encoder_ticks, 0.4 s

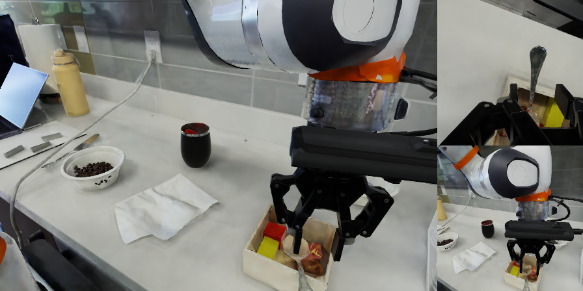R joints -27 -12 -8 -153 -14 133 -48, 296 -236 139, -17 -6 -98, -40 92 1, 47. Camera 21 -275 427, 71 51 -48, 58 -81 0
1746,1907,1956,307,1887,3566,1501,47

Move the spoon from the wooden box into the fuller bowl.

1744,1877,1954,285,1862,3552,1530,47
